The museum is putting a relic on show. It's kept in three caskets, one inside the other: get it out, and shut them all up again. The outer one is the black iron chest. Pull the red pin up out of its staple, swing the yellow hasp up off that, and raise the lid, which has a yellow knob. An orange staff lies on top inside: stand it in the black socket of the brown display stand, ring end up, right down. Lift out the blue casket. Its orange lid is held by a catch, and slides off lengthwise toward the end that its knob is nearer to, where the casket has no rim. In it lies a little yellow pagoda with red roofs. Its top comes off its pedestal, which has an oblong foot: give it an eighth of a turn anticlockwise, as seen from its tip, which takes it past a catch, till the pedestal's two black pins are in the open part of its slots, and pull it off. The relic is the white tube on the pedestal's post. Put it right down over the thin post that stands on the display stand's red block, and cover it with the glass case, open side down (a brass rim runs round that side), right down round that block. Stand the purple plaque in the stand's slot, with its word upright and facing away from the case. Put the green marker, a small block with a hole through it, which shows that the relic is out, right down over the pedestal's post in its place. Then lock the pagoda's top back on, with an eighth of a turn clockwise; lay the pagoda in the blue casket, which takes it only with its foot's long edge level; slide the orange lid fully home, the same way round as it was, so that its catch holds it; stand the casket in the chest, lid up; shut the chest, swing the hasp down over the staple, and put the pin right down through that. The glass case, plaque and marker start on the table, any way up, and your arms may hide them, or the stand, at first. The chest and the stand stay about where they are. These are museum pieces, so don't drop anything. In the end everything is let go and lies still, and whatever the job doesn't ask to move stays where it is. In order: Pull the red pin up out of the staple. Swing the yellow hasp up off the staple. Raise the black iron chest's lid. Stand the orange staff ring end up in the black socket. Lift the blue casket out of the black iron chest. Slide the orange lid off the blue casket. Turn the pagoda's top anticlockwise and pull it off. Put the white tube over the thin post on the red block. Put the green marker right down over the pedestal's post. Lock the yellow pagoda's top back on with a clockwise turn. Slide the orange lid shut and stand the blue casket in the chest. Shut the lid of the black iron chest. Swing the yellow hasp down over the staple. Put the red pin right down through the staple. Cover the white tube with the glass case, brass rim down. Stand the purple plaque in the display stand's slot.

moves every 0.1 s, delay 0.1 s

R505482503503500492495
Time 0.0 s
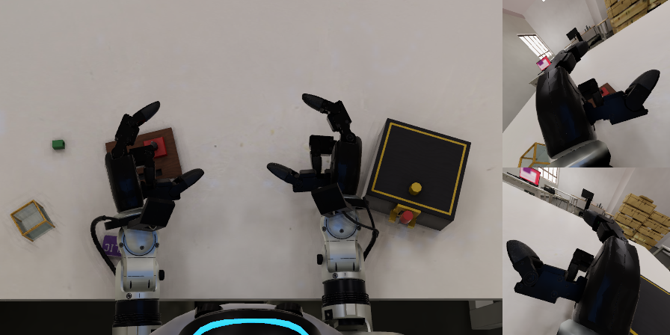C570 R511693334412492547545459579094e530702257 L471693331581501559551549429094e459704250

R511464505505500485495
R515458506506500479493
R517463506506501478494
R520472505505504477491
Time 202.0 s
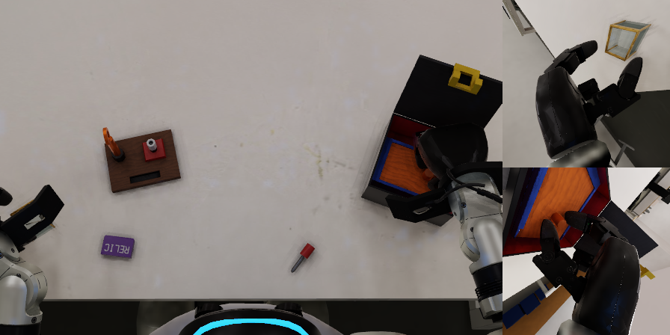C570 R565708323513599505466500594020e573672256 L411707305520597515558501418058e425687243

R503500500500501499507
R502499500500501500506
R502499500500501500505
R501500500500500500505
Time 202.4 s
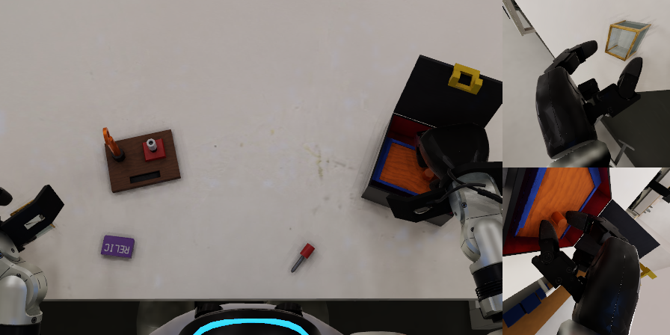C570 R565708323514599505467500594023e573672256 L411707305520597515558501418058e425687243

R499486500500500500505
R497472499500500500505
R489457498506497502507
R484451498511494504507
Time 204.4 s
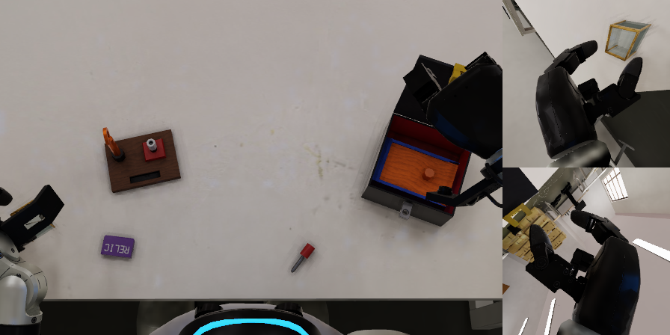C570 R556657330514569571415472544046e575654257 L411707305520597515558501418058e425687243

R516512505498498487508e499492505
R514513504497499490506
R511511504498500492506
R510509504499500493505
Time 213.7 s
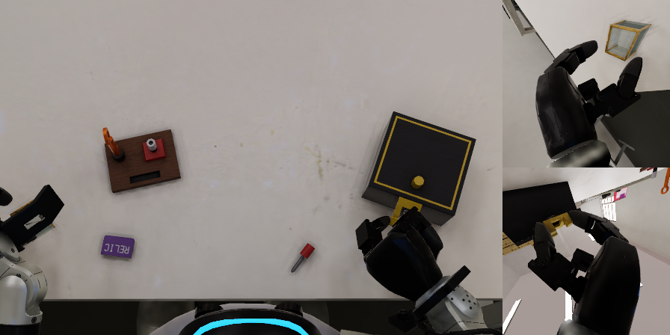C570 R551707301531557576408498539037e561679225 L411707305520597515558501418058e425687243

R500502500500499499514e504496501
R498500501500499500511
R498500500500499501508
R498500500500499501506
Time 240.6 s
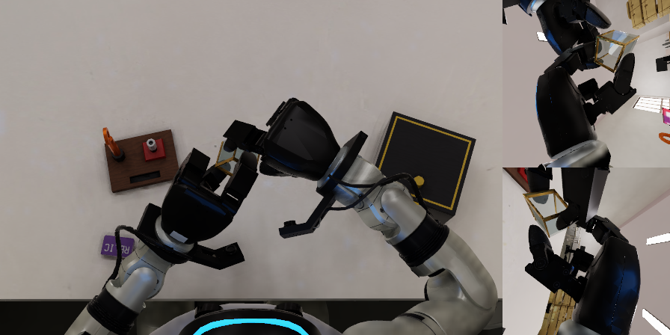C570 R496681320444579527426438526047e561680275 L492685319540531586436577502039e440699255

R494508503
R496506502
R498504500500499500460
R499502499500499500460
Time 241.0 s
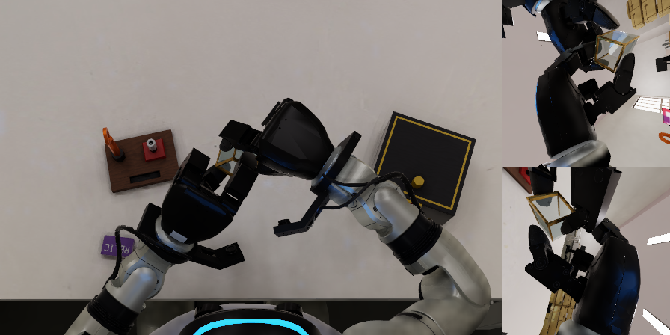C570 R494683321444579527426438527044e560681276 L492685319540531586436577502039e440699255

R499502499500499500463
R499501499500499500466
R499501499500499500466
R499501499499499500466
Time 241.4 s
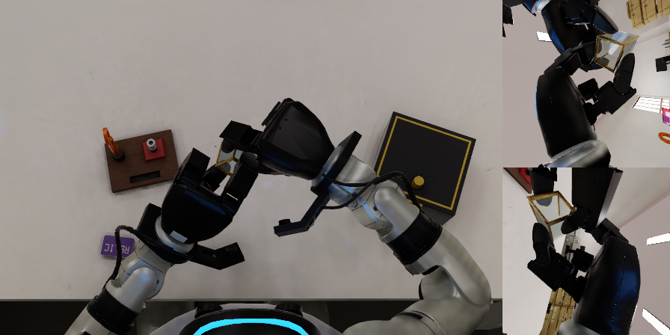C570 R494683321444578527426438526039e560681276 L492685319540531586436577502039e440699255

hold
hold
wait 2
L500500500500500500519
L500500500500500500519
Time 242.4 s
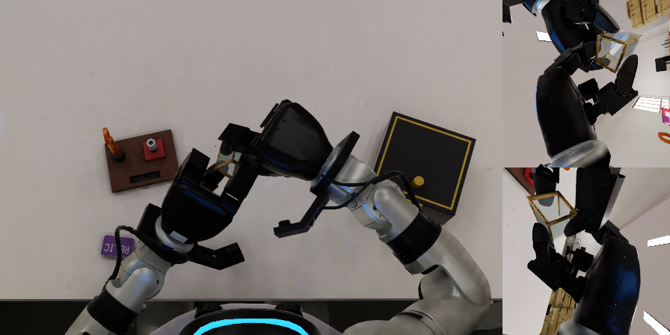C570 R494684321445579526425439526039e560681276 L492685319540531586436577502045e439699254

L500500500500500500506
L500501500500500500506
L494496488500500500505
L488492475500501500505
R500499500506497500490 L481484469497506502505
R500499500511493500490 L479479470495511503505
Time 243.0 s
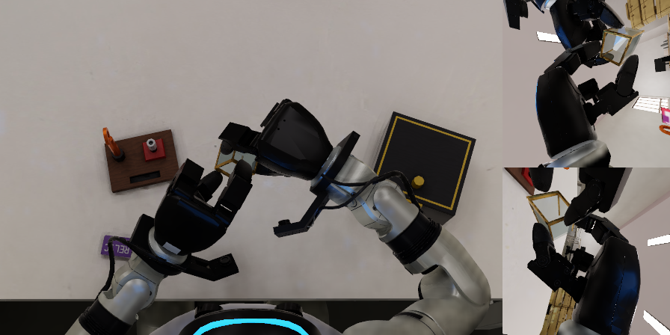C570 R494684321444578526426438525038e560681276 L489684314541532585436577501046e436697250

R501500500511493499490 L483480475494512502505
R502502501513491497490 L485480483492514501505
R502502500515490497490 L484480490491516502505
R502502500517488497490 L483480497490518504505
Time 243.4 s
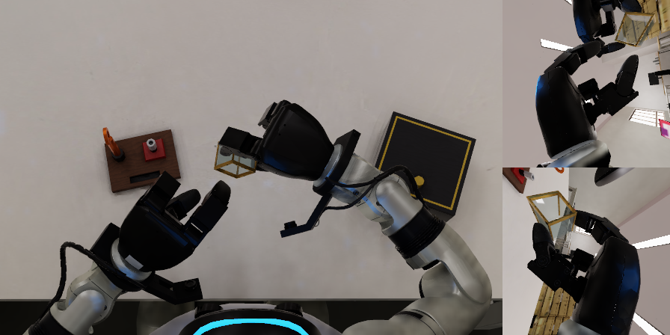C570 R494682321441574533424435509038e560680277 L482678306551541575433574505046e424686247

R502503499517488497490 L483480503489518503505
R502503500517487497490 L484483510488517503505
R502504500517487496490 L485485514488516503505
R502503500517488496490 L488488518488516503505
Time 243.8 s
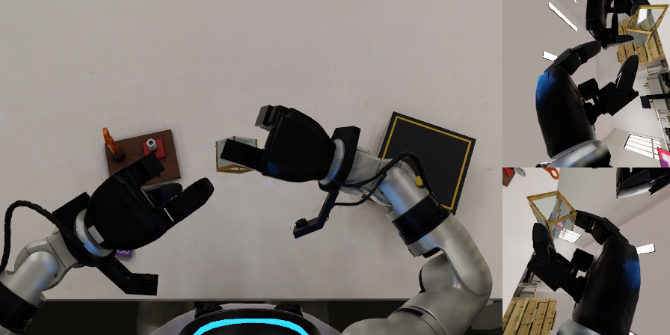C570 R494682321436567539424437483038e560678279 L478672306564552556431571514046e417672255

R501503499517488497490 L490493520487516504505
R501503499517488497490 L494498522486516505505
R502503500517488497490 L497503523486515505505
R502503500517488497490 L501508523486515505505
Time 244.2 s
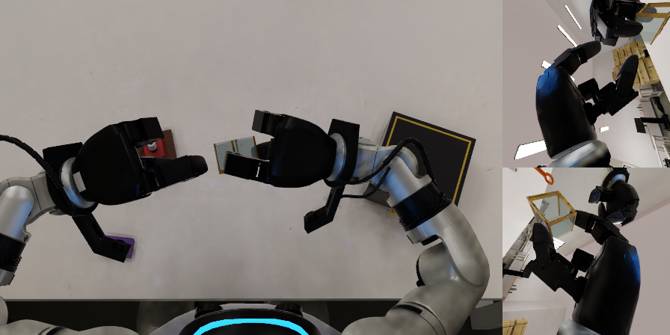C570 R494682320431559543427445458038e559676282 L477668312572561534431569522046e419667269

R502503500517488497490 L504511523486515506505
R502503501510492497490 L501508516491508505505
R502504501507495498490 L500513512494504506505
R501503501505497499490 L502513509497502504505
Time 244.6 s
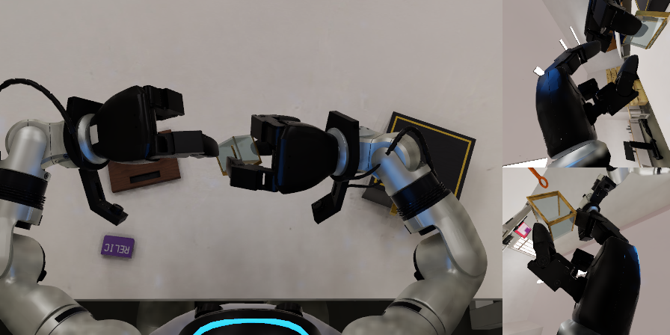C570 R494682320427553543433456440038e558674284 L481670318574566511433570525046e427666283

R501502501505497499490 L505510510498503503505
R501501502504498499490 L503508509499502503505
R500501502503498499490 L502506508500501504505
R500501502503498499490 L502505507500500503505
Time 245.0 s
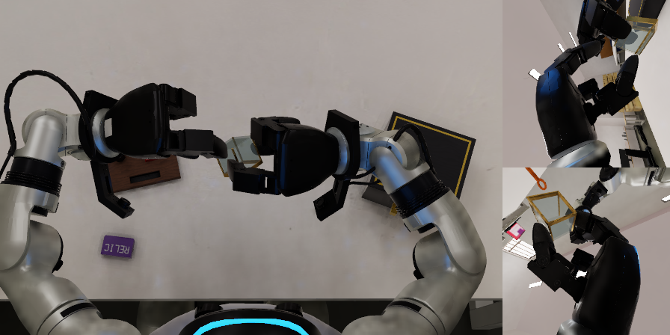C570 R495682320425551543436459435038e557674285 L484674319573568503434570526046e431667287

R501501502503499499490 L502504507500500503505
R501501502503499499490 L502504507500501502505
R501500502503499499490 L502504508500501502505e507490507
R501500502 L499503507500499502505e503489505
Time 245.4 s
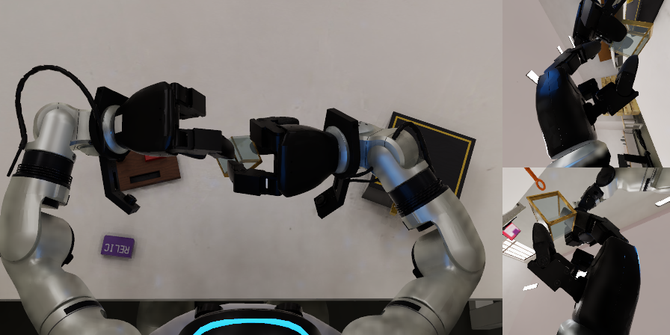C570 R494682320424549543437462432038e557674285 L486676320573569499434570527046e434667289

R501501502 L497502506501498503505
R501501502 L496501506501497502505
R501501502 L498497505502498501505
R501501502 L497496505503498501505
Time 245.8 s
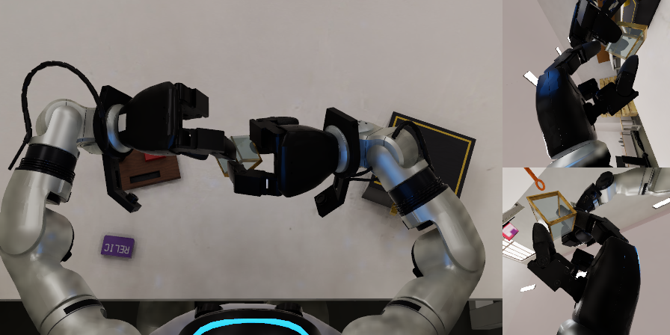C570 R494682320424549543438463431038e557673286 L486678320571570497433570526046e434665290

L497496506503498501505
L498497505502498501505
L498498503501498500505
L499499501500499500505
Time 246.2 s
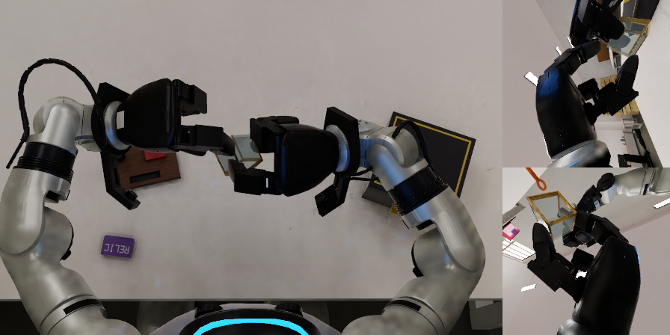C570 R495682320424549543437463431038e557673286 L485677321571571500432568526046e434665290

L500498500500500499505
L501499500500500499505
L501499500500500499505
L505504500499500498505
L508509500499499498505
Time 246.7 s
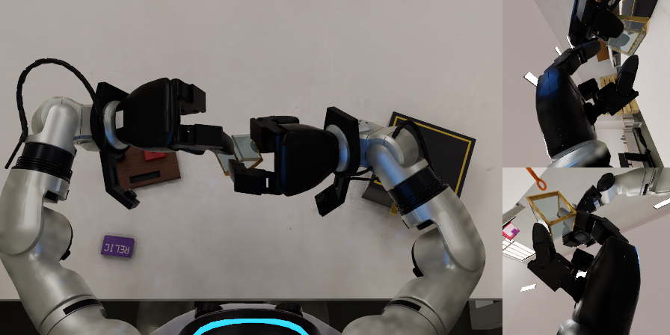C570 R495682320424549543437463431038e557673286 L485677321571571501432568526046e434665290

L508510500499499498505
L507509500499499499505
L505506500500500499505
L504506500500500500505
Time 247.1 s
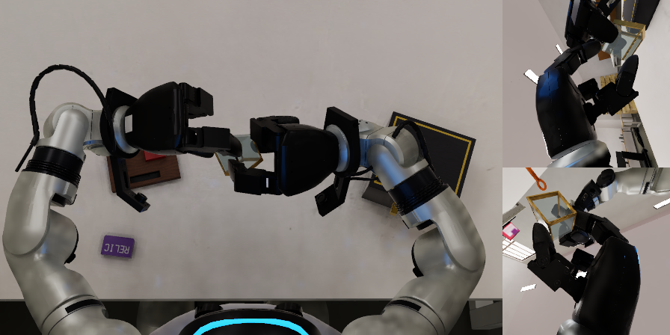C570 R495682320424549543437463431038e557673286 L488680321573569500433571524046e435667290

L505507499500500501505
L506510499500500502505
L506510499500500502505
L504508500500500501505
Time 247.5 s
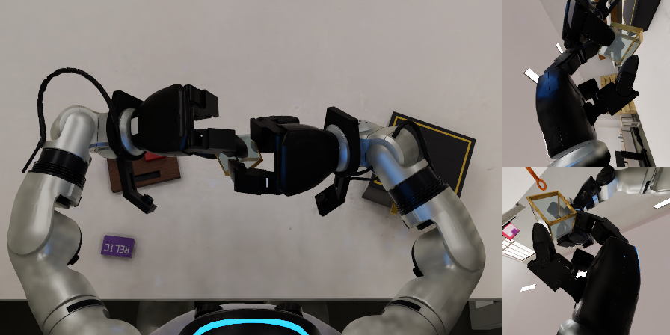C570 R495682320424549543437463431038e557673286 L490681321574568500434571524046e436668290

L502507500501500502460
L500506499501500502460
L500504499500501501463
L500503499500501501464
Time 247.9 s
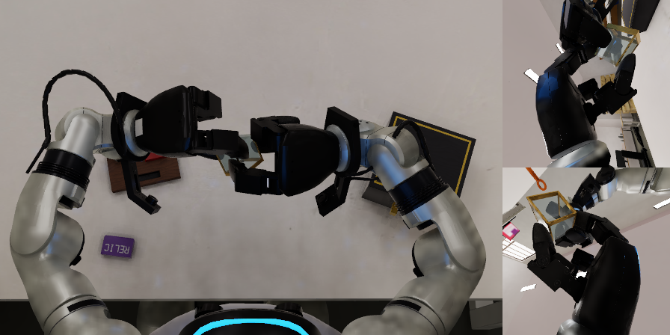C570 R495682320424549543437464431038e557673286 L491682322573568501434571524040e436669290

L500503499500501502464
L500503499
L500502499
L500502499
L500502499
L500502499
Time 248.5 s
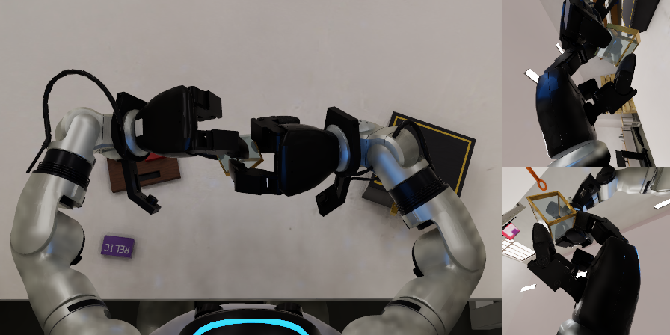C570 R495682320425550543437464431038e557673286 L491682322573568501434571524040e436669290

L500502499
hold
hold
R499499500500500501520
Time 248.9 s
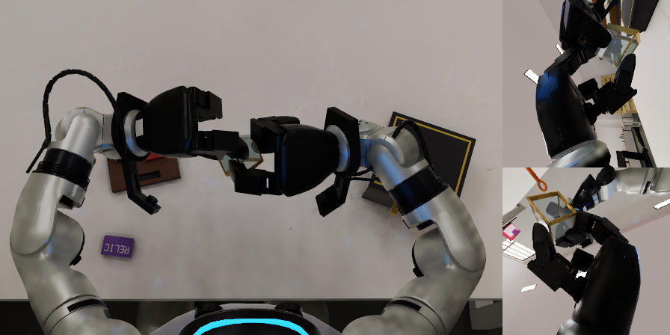C570 R495683320425550543437464431038e557673286 L491682322573568501434571525040e436669290

R499499500500500501520
R500499500500500501516
R501499500500500500510 L501498501
R501500500500500500508 L501497501
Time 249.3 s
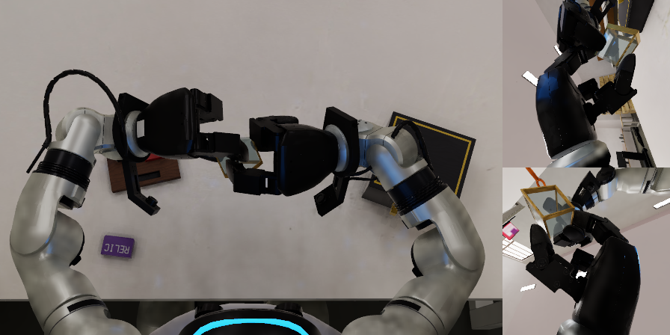C570 R494682320424549543437463431044e557673286 L491683321571570501432569525040e436669290

R501501500500500499506 L500497501
R501500500500500499506 L499497501
R501501500500500499505 L499498501
R511494494499500500505 L500498501
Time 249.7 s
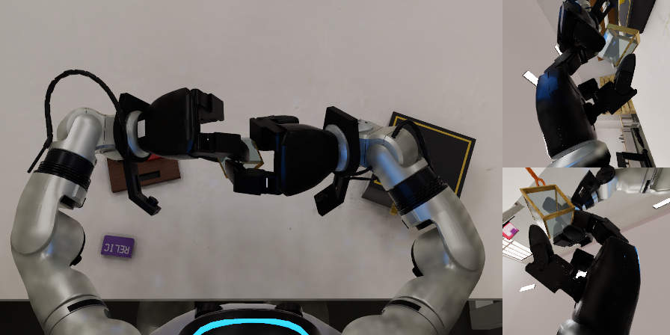C570 R495682320424549543437463431046e557673285 L491683321572570500433569525040e436669290

R521486488499500500505 L499498501
R516484490493504498500 L492503504503494504490
R505486496487507496500 L486507507507490509490
R498490500481509495500 L484506508510487510490
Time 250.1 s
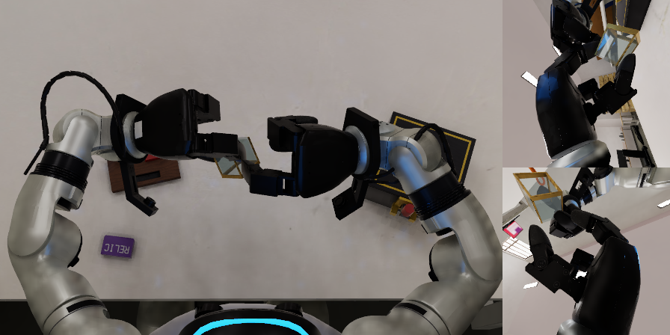C570 R500678318427552544434463435047e561670283 L488685322568573504428566523040e435669289

R499492502480509495500 L487501508511488509490
R500494503480510495500 L486501508511487509490
R500496503480510494500 L486502509511487510490
R499497503480510494496 L486502509511487510490
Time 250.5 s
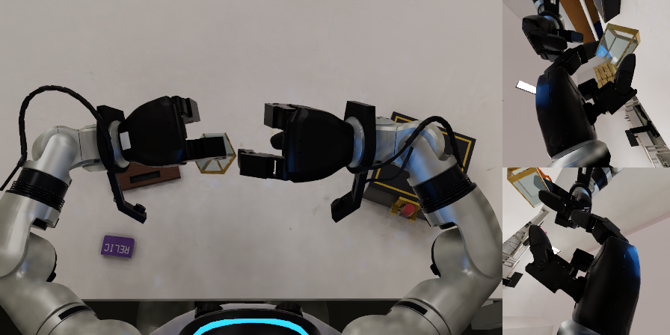C570 R500675320437566540424456453047e561668284 L481689325553581523415550518040e428669283

R499497503479510494500 L486502510512487510490
R499498504479511494500 L484504510512487511490
R500498504479511494500 L483506511513486513490
R500498505480511495500 L482506511513486513490
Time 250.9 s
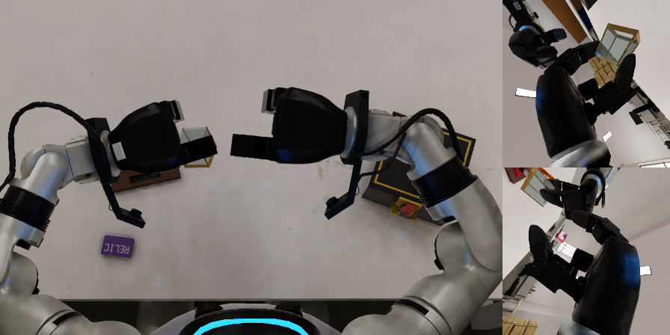C570 R499673321448579531415454473047e561664285 L475691327537584540407537509040e424669278

R499498504480511495500 L482506511513486513490
R499499504480511494495 L481506512513486513490
R499499504480510494495 L481505512513486514490
R499500504480510494495 L480505512513486514490
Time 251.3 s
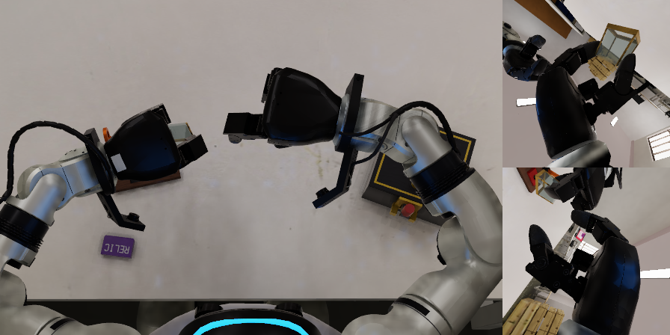C570 R499672323457589518410458495046e561661287 L469695330516582554402521498040e421669273

R499500504480511494500 L480505512514486514490
R499501505480511494500e496489505 L481505512513487513490
R498501504480511494500e495489506 L482504511513487513490
R499502504480511493495 L488505508509492508490
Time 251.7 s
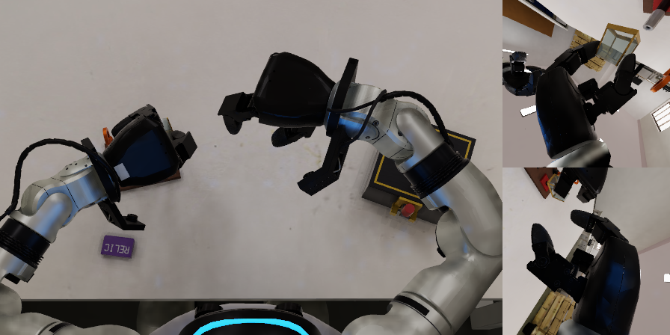C570 R499672324466594502407466515042e559658288 L462698333494576565401506484040e420671270

R500503506480512493495 L494506505506496504490
R500502506481511494495 L498508503503499502490
R500502507481511494500 L498511502
R501503506481512493500 L498514502
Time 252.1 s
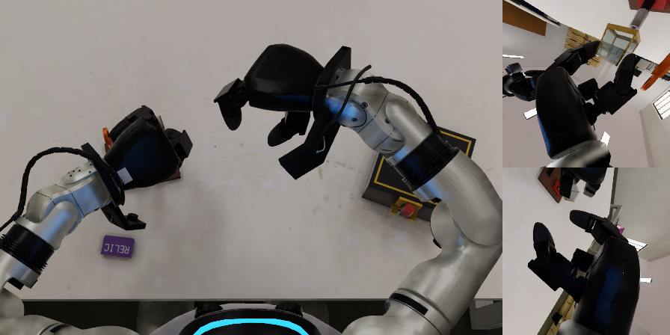C570 R498672326473595484408480533037e557655291 L460701334487572568402502480040e420672269

R500503506481512493500 L498515502
R501503507481512493495 L498516502
R501503507481512493495 L498516501
R501503508481512493495 L498510501
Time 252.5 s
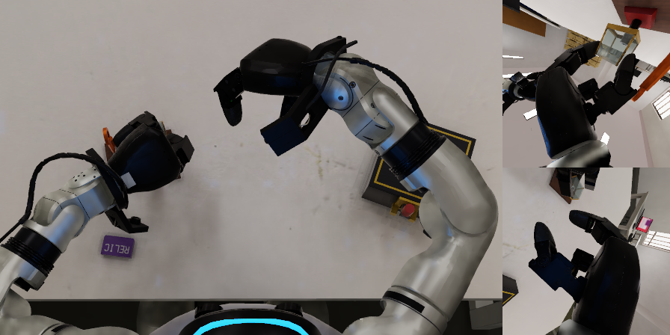C570 R498673327478591466412497548035e553653293 L460706335487572568402502479040e421675269

R501504507482512493500 L498504501
R502504508482512493500
R502505508482512493500
R502505508482512493495
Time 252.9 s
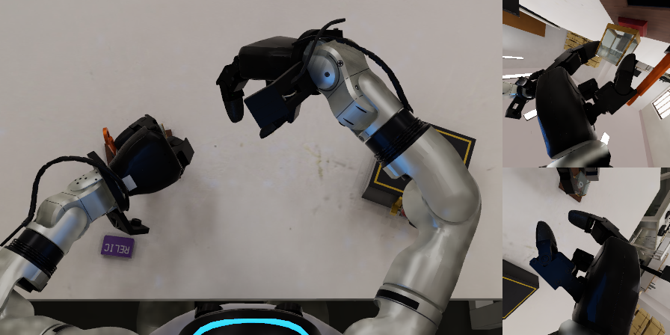C570 R497674329480583449419516557032e548652296 L460708335487572568402502479040e422676269

R502506507482512492495
R502506507482512492494
R502506508482512492500
R504507508483512493500
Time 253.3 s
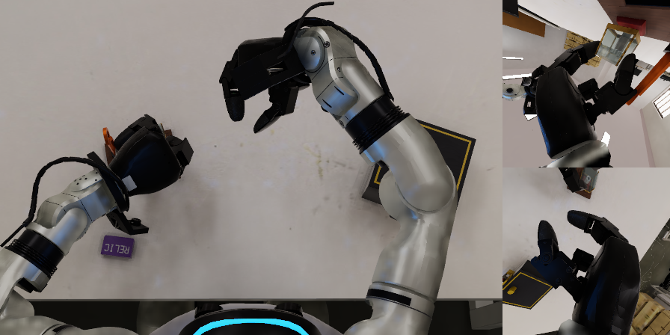C570 R497676330479572433429535561027e541651298 L460708335486571569402501479040e422676269

R504508507485511493500
R505508506488509493500
R504505505494506495500
R505502504498503496500
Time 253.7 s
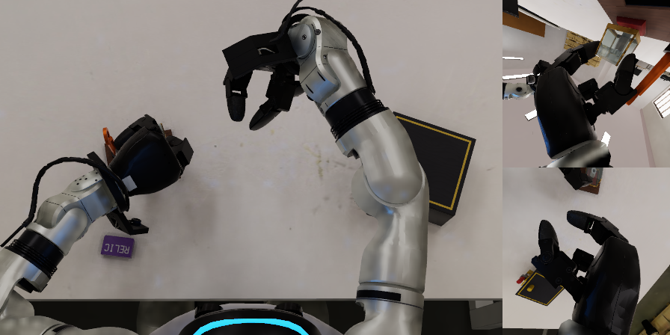C570 R496678332475560424437550560026e534651300 L460708335486571569402501479040e422676269

R504501502500501497500
R504501502501500497500
R503501502502500497500
R503501502502500497500
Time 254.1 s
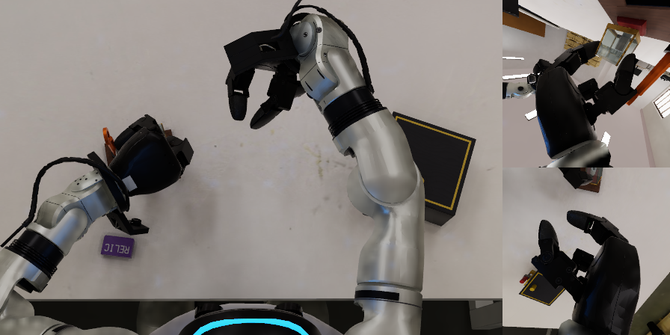C570 R496678332474558423438552560026e533651300 L460708335486571569402501479040e422676269

R502501502
R502501502
hold
hold
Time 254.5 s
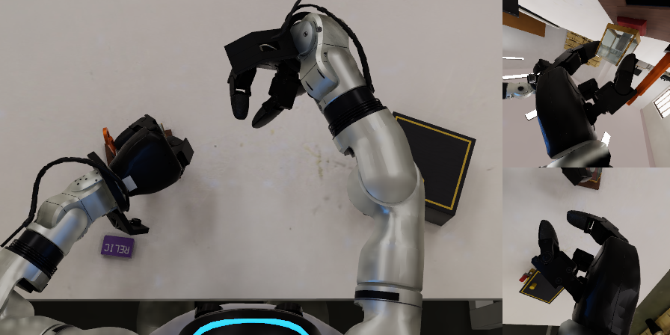C570 R497678332475560424439552560025e533651300 L460708335486571569402501479040e422676269

hold
L499500500
L498500499
L498500499
L497499500
L497500500
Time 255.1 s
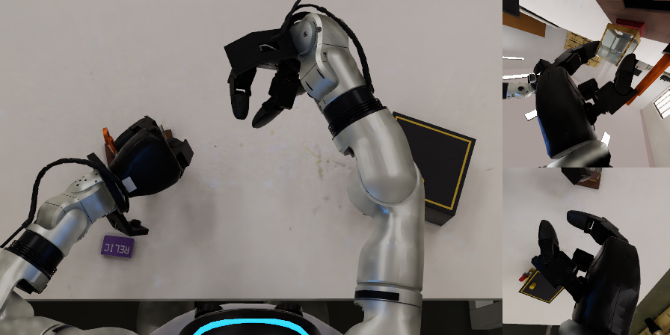C570 R497678332475560424440552560025e533651300 L460708334486571569402501479040e422676268

L498502500
L498503501
L498503501
L498505501
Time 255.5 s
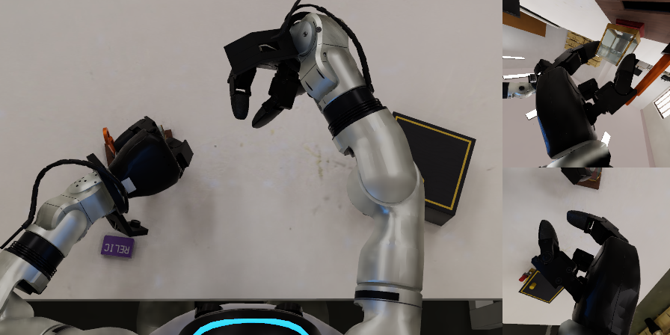C570 R497678332475560424439552560025e533651300 L459709334487571569402502480040e422676268

L498505500
L498507500
L498508500
L499507500
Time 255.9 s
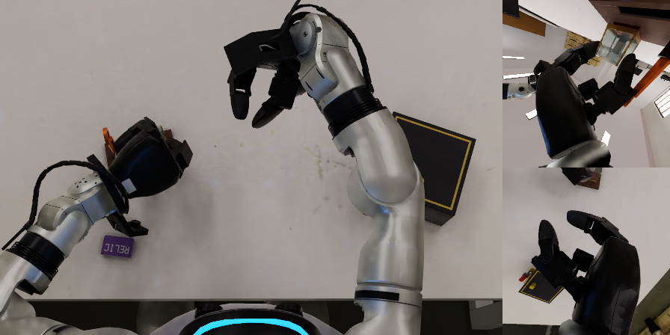C570 R497678332475560424439552560025e533651300 L459710335486570570402502479040e422677268

L500505499
L500504499
L500503499
L500503499
L500503498
L500503498
L500503499
L500503499499499500516
L500503499499499500516
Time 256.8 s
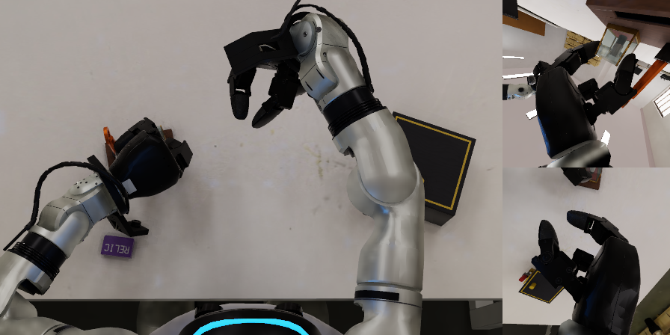C570 R497678332475560424439552560025e533651300 L459710335486570570402502479040e422678268

L499502499499499500513
L499501499499500500509
L498498501501499500507
L498498501501499500506
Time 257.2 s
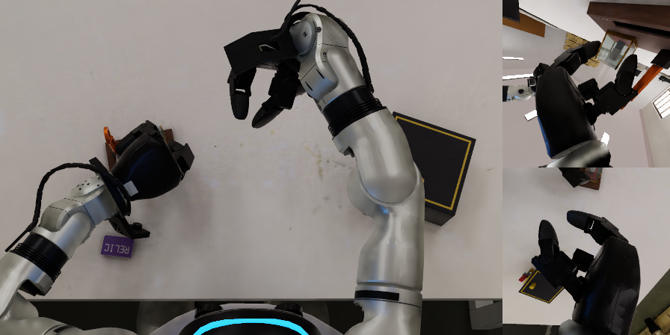C570 R497678332475560424439552560025e533651300 L459712334486571569402501479044e422678268

L499497502501499500506
L500497502501500500506
L501491495501500500505
L503485488500500500505
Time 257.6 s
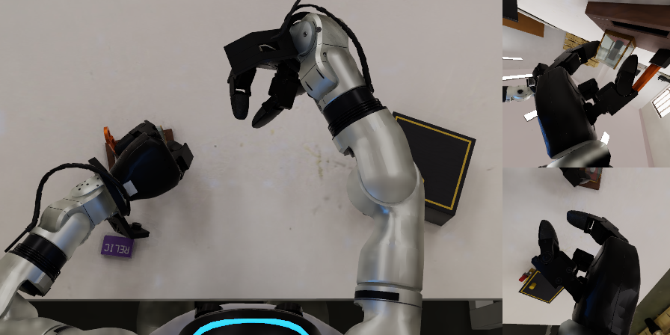C570 R497679332475560424439552560025e533651300 L459712334485571569402501478045e422677267

L506476478500501499505
L510470473499501497505
L503483467496504497507
L496498465493508497507
